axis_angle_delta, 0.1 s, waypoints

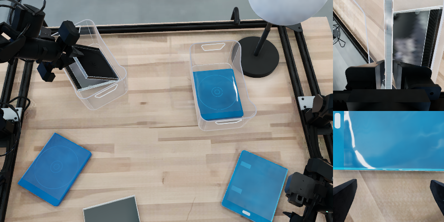R -227 -329 56, 15 28 -95, 88 -47 0, 79. L 205 237 98, 34 -59 -73, -36 63 -68, 10. Camera -309 -14 808, 41 -1 -91, -4 -100 -1

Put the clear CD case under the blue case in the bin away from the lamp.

right position: 0.0 0.0 0.0; rotation: -0.26 -0.20 0.94 0.9; gripper: 7.9
left position: 0.2 -0.6 0.6; rotation: 0.89 0.45 -0.02 1.2; gripper: 3.6
